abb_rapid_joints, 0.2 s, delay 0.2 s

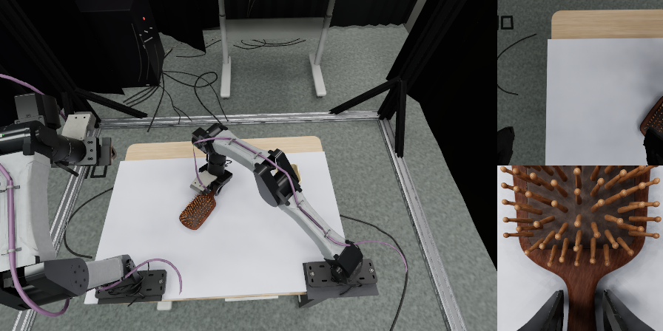R joints 44 155 141 -82 -22 -99, 301 76 18, -34 19 -92, 60 80 -6, 27. L joints 12 74 90 -78 6 11, 276 351 305, 48 0 -88, -1 -100 0, 90. Camera -141 -41 887, 53 -1 -85, -5 -100 -1
T_ROB_R: MoveAbsJ [44.5,155.2,141.2,-82.5,-21.7,-98.8], vmax, fine, tool0;
T_ROB_R: g_MoveTo 26.7;
T_ROB_L: MoveAbsJ [11.7,73.8,90.2,-78.3,5.8,11.0], vmax, fine, tool0;
T_ROB_L: g_MoveTo 89.6;

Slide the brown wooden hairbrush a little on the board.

T_ROB_R: MoveAbsJ [41.8,153.3,138.0,-71.8,-23.7,-83.2], vmax, fine, tool0;
T_ROB_R: g_MoveTo 0.0;
